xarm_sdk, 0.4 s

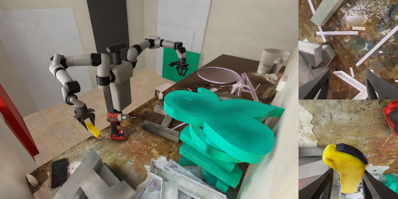R 176 -450 207, 34 -5 -94, 15 99 1, 39. L 392 306 297, 17 -19 -97, -75 61 -25, 49. Camera 793 -752 804, -47 68 -56, 83 56 0
right.set_servo_cartesian([175.9, -450.1, 206.9, 179.6, 20.0, 171.1])
right.set_gripper_position(371)
left.set_servo_cartesian([392.3, 306.0, 297.5, -165.4, -2.6, -129.5])
left.set_gripper_position(465)

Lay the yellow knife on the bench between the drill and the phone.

right.set_servo_cartesian([154.7, -482.2, 156.0, 179.0, 20.2, 165.1])
right.set_gripper_position(0)
left.set_servo_cartesian([392.3, 306.1, 297.5, -165.5, -2.6, -129.4])
left.set_gripper_position(476)
